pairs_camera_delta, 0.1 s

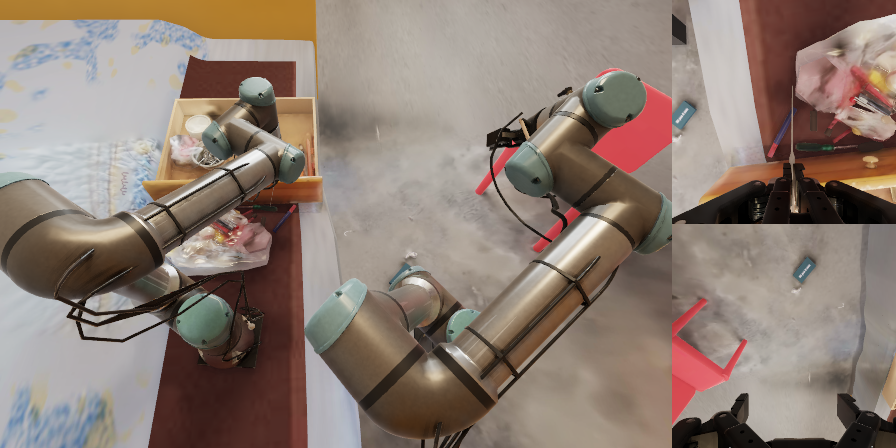R 398 -175 791, 3 -1 100, -100 -4 3, 88. L -181 -135 1031, -3 51 86, -100 -8 1, 5. Camera 1032, 2 -51 -86

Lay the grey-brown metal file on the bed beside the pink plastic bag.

L: position x=-3 y=+13 z=-6 rotation rx=+0.0 ry=+0.6 rz=+1.0 grip=-5
